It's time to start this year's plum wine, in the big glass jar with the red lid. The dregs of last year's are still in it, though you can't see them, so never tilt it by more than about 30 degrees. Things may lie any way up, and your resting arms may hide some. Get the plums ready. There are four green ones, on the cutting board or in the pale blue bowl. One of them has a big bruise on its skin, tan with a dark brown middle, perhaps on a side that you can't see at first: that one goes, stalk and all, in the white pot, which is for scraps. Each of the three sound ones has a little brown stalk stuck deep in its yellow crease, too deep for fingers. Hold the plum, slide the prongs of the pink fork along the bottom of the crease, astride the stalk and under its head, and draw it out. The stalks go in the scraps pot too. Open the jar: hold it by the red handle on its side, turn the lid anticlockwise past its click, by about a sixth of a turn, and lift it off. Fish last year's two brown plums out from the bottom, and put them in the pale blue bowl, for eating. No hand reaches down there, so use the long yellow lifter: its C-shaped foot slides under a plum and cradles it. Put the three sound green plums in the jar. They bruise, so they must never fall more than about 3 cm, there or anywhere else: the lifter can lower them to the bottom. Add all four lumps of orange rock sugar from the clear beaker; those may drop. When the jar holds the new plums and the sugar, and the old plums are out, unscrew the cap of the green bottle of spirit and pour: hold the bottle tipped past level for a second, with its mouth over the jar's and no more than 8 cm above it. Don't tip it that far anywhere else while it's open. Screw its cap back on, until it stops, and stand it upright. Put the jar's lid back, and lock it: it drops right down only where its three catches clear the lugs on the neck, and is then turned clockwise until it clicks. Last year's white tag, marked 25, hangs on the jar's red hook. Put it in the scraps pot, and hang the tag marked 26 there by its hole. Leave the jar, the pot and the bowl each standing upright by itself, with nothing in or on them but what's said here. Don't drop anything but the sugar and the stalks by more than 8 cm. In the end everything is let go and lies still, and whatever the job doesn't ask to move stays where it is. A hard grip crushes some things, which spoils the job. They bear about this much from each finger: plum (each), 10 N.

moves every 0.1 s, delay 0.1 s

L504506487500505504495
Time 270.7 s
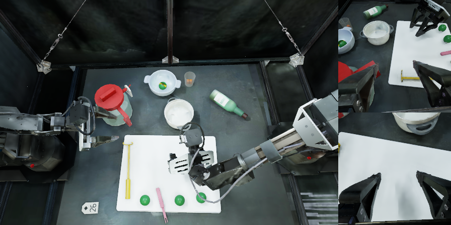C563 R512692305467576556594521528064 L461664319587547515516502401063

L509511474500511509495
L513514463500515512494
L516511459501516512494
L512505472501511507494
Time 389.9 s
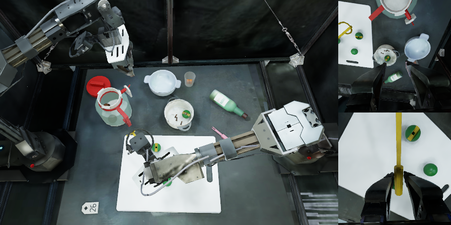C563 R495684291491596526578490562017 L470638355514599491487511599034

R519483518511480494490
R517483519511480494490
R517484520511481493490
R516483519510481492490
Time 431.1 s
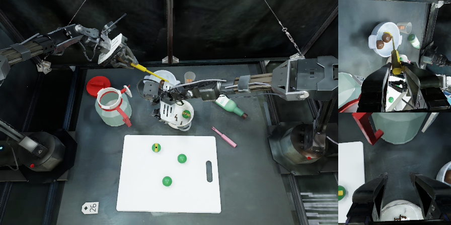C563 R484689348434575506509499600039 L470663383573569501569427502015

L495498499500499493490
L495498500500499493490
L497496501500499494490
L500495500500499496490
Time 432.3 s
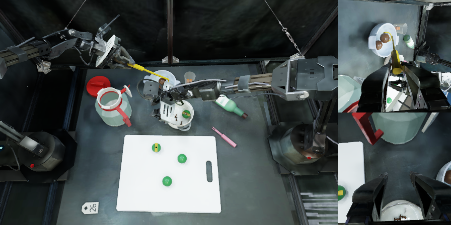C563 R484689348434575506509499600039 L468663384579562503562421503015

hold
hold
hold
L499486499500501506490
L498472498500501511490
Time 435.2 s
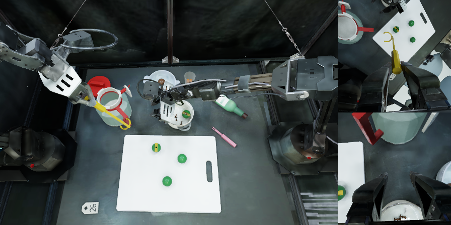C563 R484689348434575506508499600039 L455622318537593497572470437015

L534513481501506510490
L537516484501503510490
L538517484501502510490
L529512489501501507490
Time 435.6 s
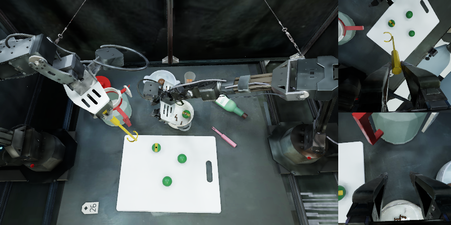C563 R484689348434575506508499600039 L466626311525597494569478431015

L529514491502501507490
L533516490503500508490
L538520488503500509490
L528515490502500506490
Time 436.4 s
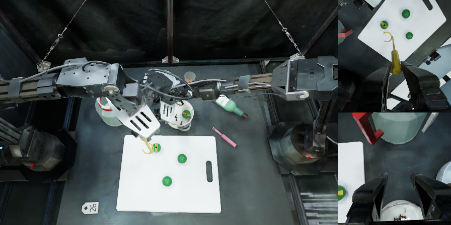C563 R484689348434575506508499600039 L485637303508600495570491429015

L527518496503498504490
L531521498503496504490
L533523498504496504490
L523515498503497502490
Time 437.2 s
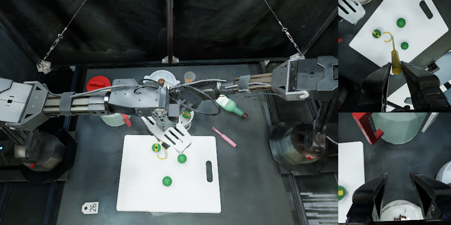C563 R484689348434575506508499600039 L500649301501600498572498431015

L504516502502498501490
L502515502
L502515502
L501514502
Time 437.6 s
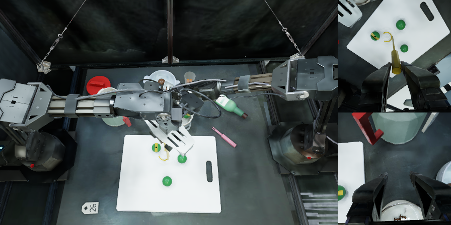C563 R484689348434575506508499600039 L501653301501600498573498431015

L501513502
L501513502
L501511502
L501508502
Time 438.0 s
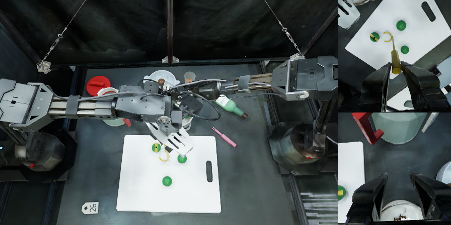C563 R484689348434575506508499600039 L501656301501600498573498431015

L501506502
L501505502
L500505502
L500504501
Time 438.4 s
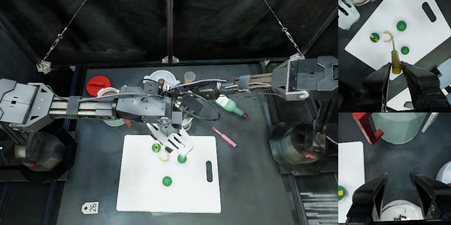C563 R484689348434575506508499600039 L501657301501600499573499432015

L500502501
L501501501
hold
hold
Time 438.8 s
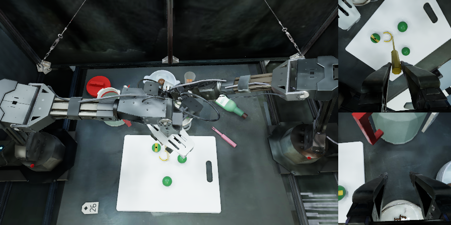C563 R484689348434575506508499600039 L501657301500600500573500432015

hold
hold
L498501502
L497503504
L496504504
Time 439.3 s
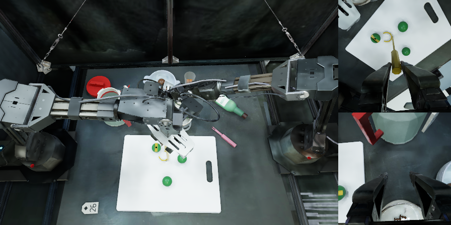C563 R484689348434575506508499600039 L501658301499600500573500432015

L496502505500500500490
L497499505
L498498505
L495499508
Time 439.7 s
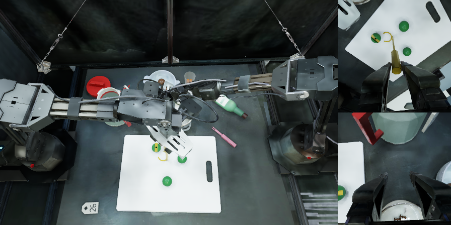C563 R484689348434575506508499600039 L500659301499600500573500432015

L492499511
L490498513
L490499515
L493499511
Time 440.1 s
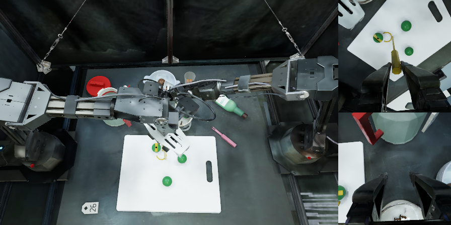C563 R484689348434575506508499600039 L498659303499600499573500432015

L494498510
L493498510
L493498511
L492499511
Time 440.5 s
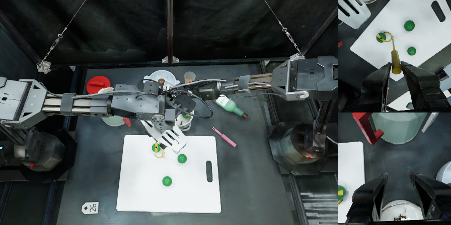C563 R484689348434575506508499600039 L496659305499600499573500432015

L493498511
L493499511
L495499509
L496498507
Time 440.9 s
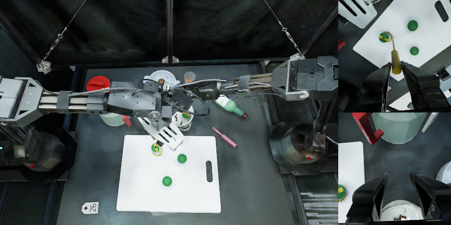C563 R484689348434575506508499600039 L494659307499600499573500432015

L498499506
L498499505
L498499505
L498499505
L498498505
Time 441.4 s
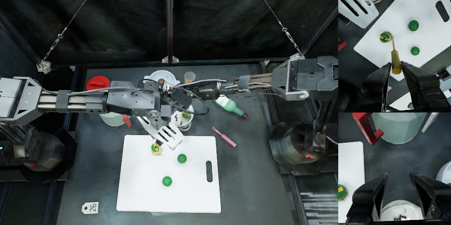C563 R484689348434575506508499600039 L494659307499600499573500432015

L499499503
L500499502
hold
hold
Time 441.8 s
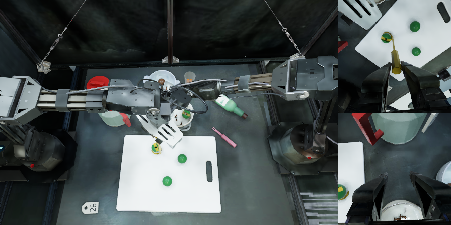C563 R484689348434575506508499600039 L494659308499600500573500432015

R498496508497497500500 L500493500
R498493516494494500500 L500487500
R495487527489492501500 L500480500
R495487532486491501500 L502475500
R494486529487492502500 L499466504500499497490
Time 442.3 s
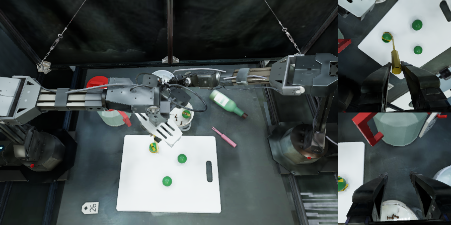C563 R483686352435576494498506600039 L492657309497600500574502432015

R494487524488492502500 L494459509500497497490
R494490519490492501500 L492457511499497497490
R495491515491493501500 L490459513499497498490
R496491515492494501500 L488459514499497498490
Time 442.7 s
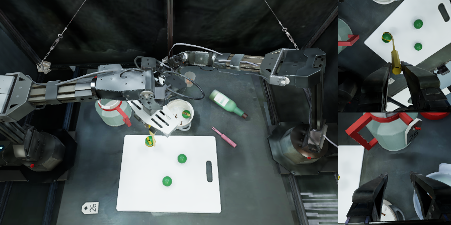C563 R481682361435573478489519598039 L489646312497600500575502434015

R496490516493494501500 L486459515500497498490
R497493512495495501500 L490469510500498497490
R498497507497497501500 L489471512500498497490
R498498502 L486470515499498497490
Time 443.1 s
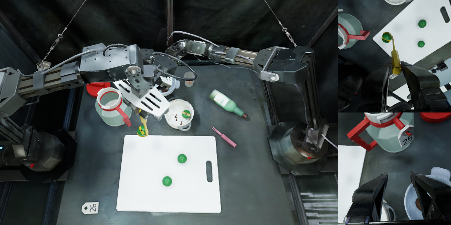C563 R481680365437572470483526595039 L484635317497600500578503437015

R497498500 L482466519499497498490
R497498500 L487473514500498498490
R497498500 L486475514500498498490
R498499500 L483476517500498498490
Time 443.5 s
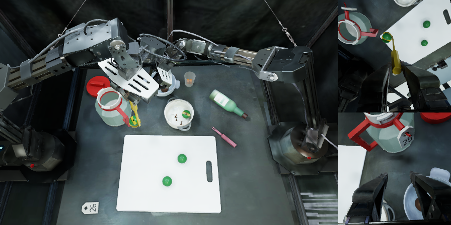C563 R480679365437571468482526595039 L477627324497600500580502440015

L479473522500497498490
L485479517500498497490
L484482517500498498490
L481483520500498498490
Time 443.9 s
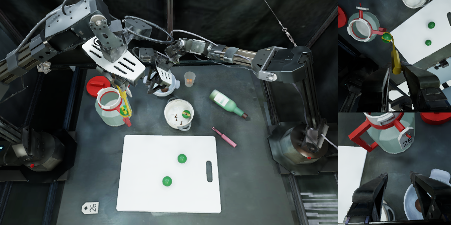C563 R480679365437571468482527595039 L470620330497600500582502442015

L477481526500496498490
L484486519500497498490
L483492519500497498490
L480495521500497498490
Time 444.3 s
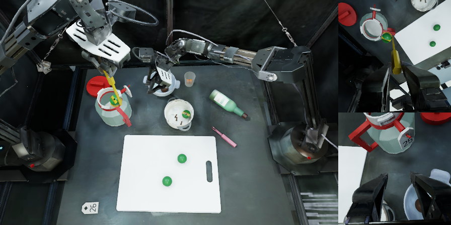C563 R480679365437571468482527595039 L462615338498600500584502446015

L475499527500496499490
L484500518499497500490
L486510517499497500490
L485519518499497500490
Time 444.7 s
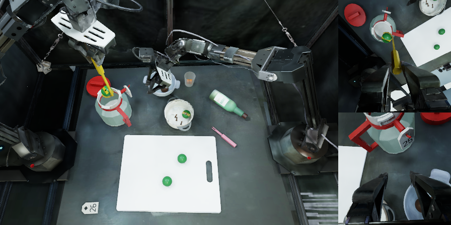C563 R480679365437571468482527595039 L454614345499600500586501449015

L488516515500497500490
L493523510
L498532504499499500490
L501540503
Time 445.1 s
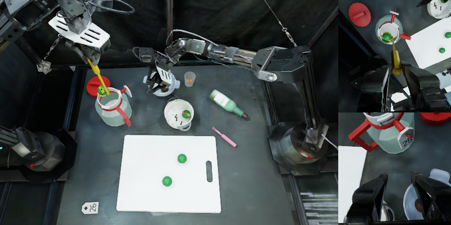C563 R480679365437571468482527595039 L449621350499600500588501452015

L502543502
L504531500
L502529500
L500533501
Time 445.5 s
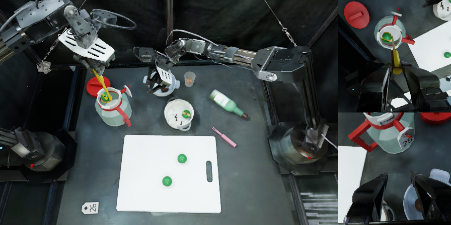C563 R480679365437571468482527595039 L448634351498600500588501453015

L492536507
L485536511
L487532510
L492530507
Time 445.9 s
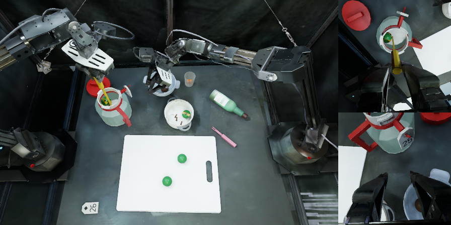C563 R480679365437571468482527595039 L444645353499600500588501453015

L499529502
L502528501
L503521500
L503516500
